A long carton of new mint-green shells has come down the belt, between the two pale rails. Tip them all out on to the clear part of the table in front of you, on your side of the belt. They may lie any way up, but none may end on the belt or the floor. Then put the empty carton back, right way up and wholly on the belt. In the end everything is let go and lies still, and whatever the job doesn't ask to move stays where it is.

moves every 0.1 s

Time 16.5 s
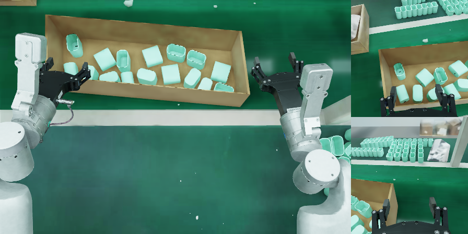C578 R553671319485528595599500515071e566666177 L439674316510559580599500488071e427663190

R493502505493501499500 L491501511496498500500
R487504510486501498500 L483503521492496500500
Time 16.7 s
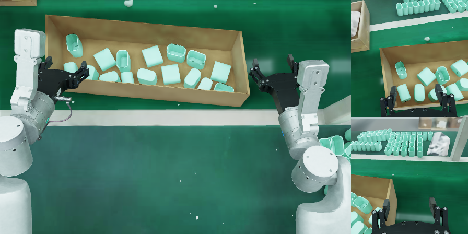C578 R553674319487534593599500514071e566666178 L438675317509561578599500489071e427662192

R482497514485501499500 L480500526491495500500
R484497515485501498500 L481501525491495500500
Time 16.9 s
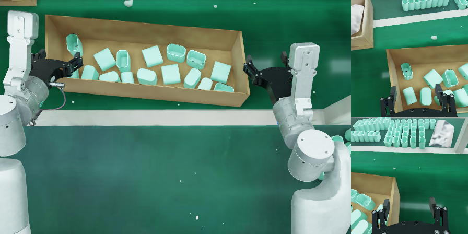C578 R550675321488545588599500513071e564666185 L434675322506567574600499492071e427659200

R483499514485501498500e493491542 L482502524492495500500
R485500514485501499500 L482504522491495500500
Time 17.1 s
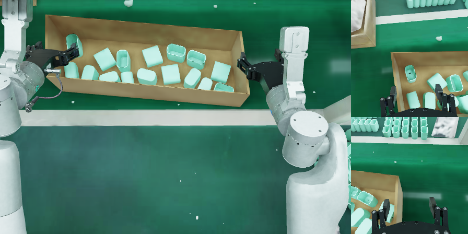C578 R546676323490559580599500512071e562663195 L430677328505572569600497497071e423654208

R486501513485501498500 L480506519491495502500
R488500511487501499500 L482504517492496503500
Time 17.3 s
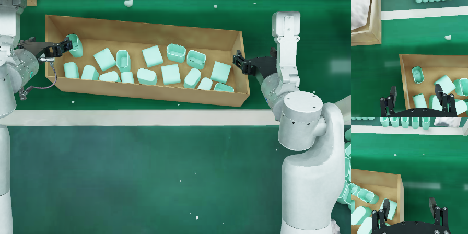C578 R545678324492566575599500511071e560661201 L427677331502576566600498500071e419649212

R490498509491500500500 L492503511494498501500
R499501507491500497500e540477529 L490502509495497501500
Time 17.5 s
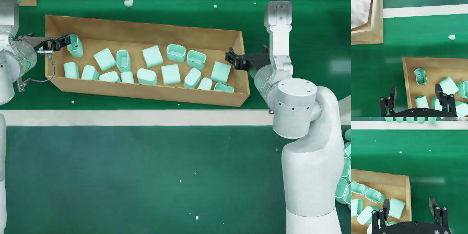C578 R540678326490572568599503511071e565657208 L425678333500579561600498502071e418644217

R503503506491501496500 L492504507495497501500
R504501507492501496500 L493503507495498501500
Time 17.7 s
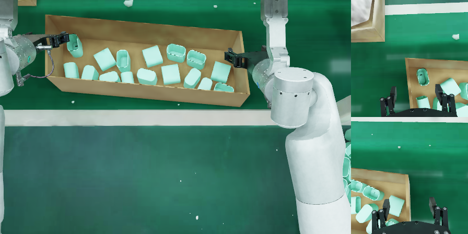C578 R540680326491576564599502511071e570654212 L424679335499581559600499504071e417642219

R501500506494501497500 L494503506496498500500
R501501505493501497500 L494503505496497501500
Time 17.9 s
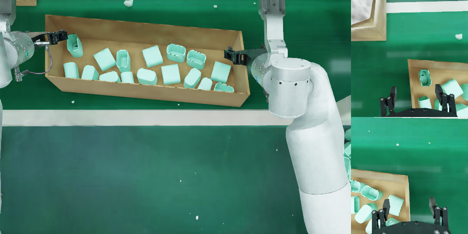C578 R539680327493580559599501510071e572650218 L422680336498583556600499506071e417639222

R499504503491500498500e509478522 L496505504495497501500
R502502505492501498500 L498505504494498500500
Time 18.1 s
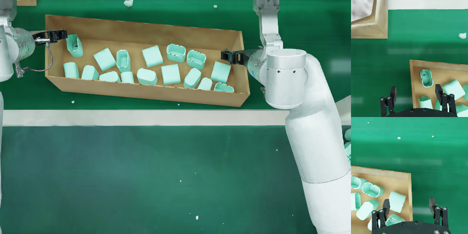C578 R539682327494584553600501510071e573646221 L422681337497585553600499508071e418637225

R503500506494501498500 L497504503495498500500
R500499503497500499500e503488510 L497501502
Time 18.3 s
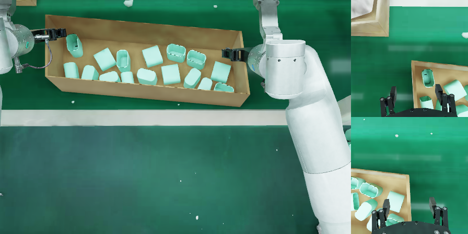C578 R539682328495586550600500510071e574643224 L421682337496586550600499509071e418634227

R501497502
R503499501
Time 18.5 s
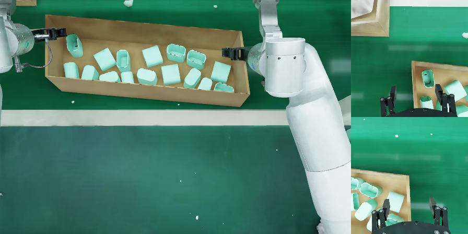C578 R539682328495587550600500510071e574642225 L421682337496587550600499509071e418634227

hold
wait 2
R500502502500500500495 L500502502500500500495
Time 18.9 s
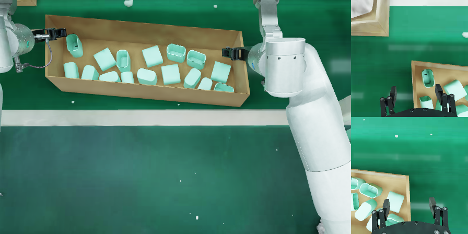C578 R539682328495587550600500510070e574642225 L421682337496587550600500509070e419634227

R500505503500500500495 L499505504500500500495
R500505504500501500491 L499505505501500500491
